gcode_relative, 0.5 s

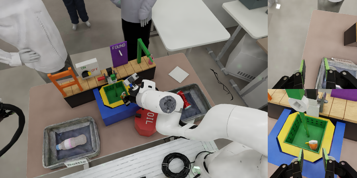R 470 -45 199, 63 31 -71, 44 -90 0, 46. L 456 501 335, 51 15 -85, 28 -96 0, 42. Camera 53 45 988, 48 -15 -86, -29 -96 0

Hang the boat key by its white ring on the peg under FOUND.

T1 G91 G1 X17.7 Y9.2 Z-19.1 A0.0 B0.0 C0.0 S45.6
T2 G91 G1 X0.0 Y0.0 Z0.0 A0.0 B0.0 C0.0 S41.9
